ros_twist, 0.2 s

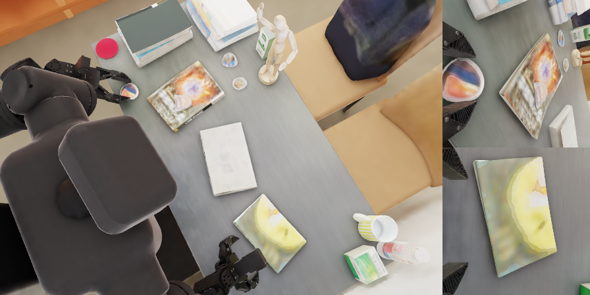R 200 -266 47, 47 1 -88, 2 -100 0, 108. L 101 432 19, 72 -40 -57, -49 -87 0, 64. Camera 175 -134 1057, 11 20 -97, 88 -48 0

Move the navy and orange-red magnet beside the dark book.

right_twist: {linear: {x: 0.000, y: 0.000, z: 0.000}, angular: {x: 0.00, y: 0.00, z: 0.00}}
right_gripper: {position: 0.108}
left_twist: {linear: {x: -0.006, y: 0.000, z: -0.005}, angular: {x: -0.01, y: 0.04, z: -0.01}}
left_gripper: {position: 0.079}
